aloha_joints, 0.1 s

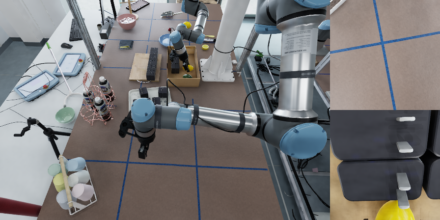R joints 19 -44 87 -95 125 76, 226 10 29, -40 2 -91, -5 -100 0, 71. L joints -91 -86 -101 -86 -138 9, 468 798 255, 4 -3 -100, -20 -98 2, 88. Camera 373 1117 1008, 2 -57 -82, -100 -4 0
[-1.594, -1.506, -1.769, -1.506, -2.409, 0.165, 1.00, 0.333, -0.773, 1.513, -1.657, 2.188, 1.321, 0.81]

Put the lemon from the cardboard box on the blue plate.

[-1.594, -1.506, -1.769, -1.506, -2.409, 0.165, 1.00, 0.334, -0.772, 1.515, -1.660, 2.189, 1.319, 0.82]
